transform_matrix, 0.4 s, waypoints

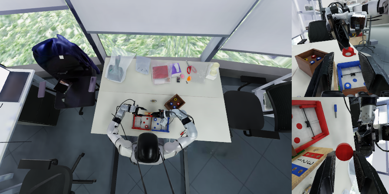R 246 -32 182, -5 89 -45, 20 45 87, 25. L 260 26 195, -19 -98 11, -98 18 -9, 38. Camera 70 26 1122, 32 0 -95, 5 -100 1
right matrix: -0.978 0.204 -0.047 0.246 0.051 0.449 0.892 -0.032 0.203 0.870 -0.450 0.182; gripper: 0.025
left matrix: -0.065 -0.980 -0.188 0.260 0.119 0.179 -0.977 0.026 0.991 -0.085 0.105 0.195; gripper: 0.038

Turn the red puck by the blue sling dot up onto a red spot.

right matrix: -0.986 0.163 -0.041 0.254 0.020 0.356 0.934 -0.030 0.167 0.920 -0.354 0.200; gripper: 0.000
left matrix: -0.068 -0.979 -0.194 0.259 0.119 0.185 -0.976 0.024 0.991 -0.089 0.104 0.196; gripper: 0.039
